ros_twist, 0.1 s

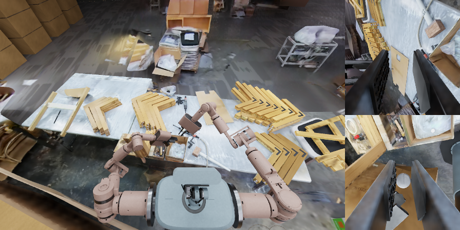R 516 37 444, -5 48 -88, -47 -79 -40, 15. L 459 87 442, 26 -76 -60, -14 58 -80, 25. Camera -103 62 1418, 64 4 -77, 2 -100 -3

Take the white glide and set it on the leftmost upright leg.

right_twist: {linear: {x: 0.000, y: 0.000, z: 0.000}, angular: {x: 0.00, y: 0.00, z: 0.00}}
right_gripper: {position: 0.014}
left_twist: {linear: {x: 0.030, y: -0.055, z: 0.043}, angular: {x: -0.27, y: -0.10, z: 0.05}}
left_gripper: {position: 0.024}
